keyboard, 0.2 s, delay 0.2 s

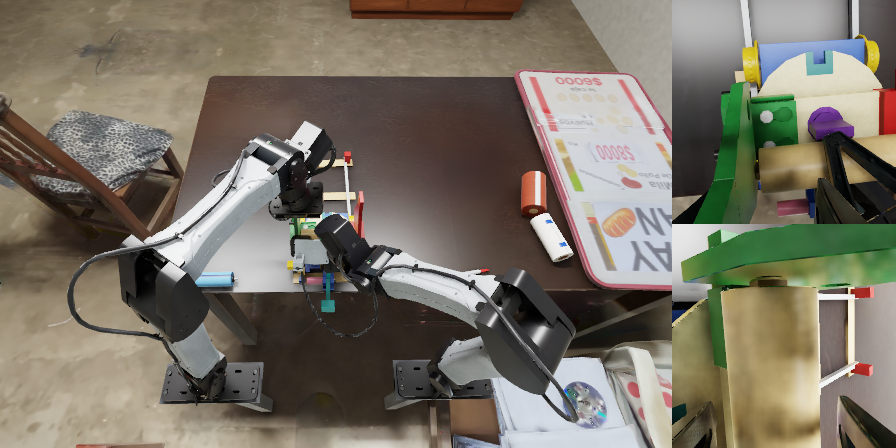R -12 723 393, -33 65 68, -3 -73 68, 59. L -62 645 413, 7 97 24, 100 -7 -2, 43. Camera 843, 1 86 51, 100 -2 0

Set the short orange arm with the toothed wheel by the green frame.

R> r4 s4 L> r7 s1 x1
